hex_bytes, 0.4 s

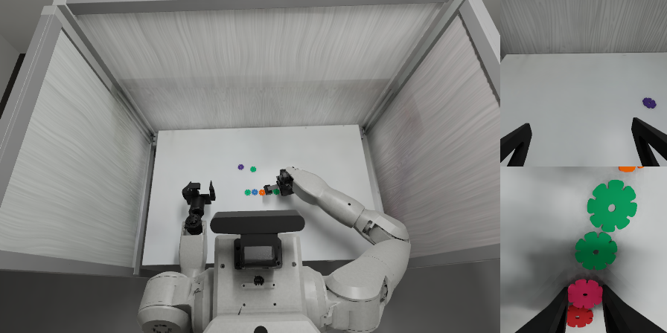R 145 1298 425, 1 100 1, -28 0 96, 30. L -240 1151 409, -1 35 94, 100 -2 2, 89. Camera 1313, -2 92 39, 100 2 0

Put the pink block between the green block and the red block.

8037FD803800800800C2180080080080080080002C
